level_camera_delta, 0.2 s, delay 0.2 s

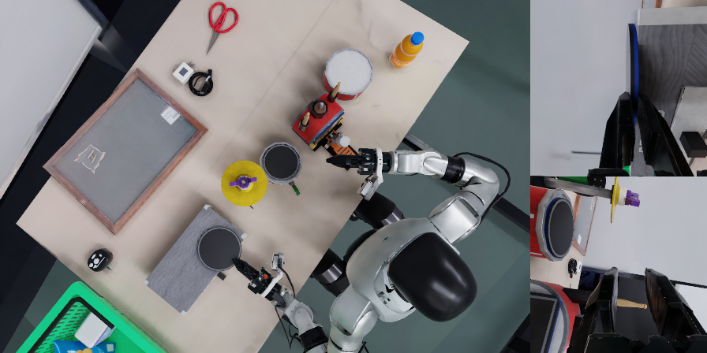R 155 998 133, -100 1 3, -2 -98 -20, 26. L -77 1101 -110, -78 0 62, 0 100 0, 6. Camera 1194, 0 100 10, 100 0 0

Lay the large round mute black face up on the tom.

R494505496507497501501 L543452510519527507494
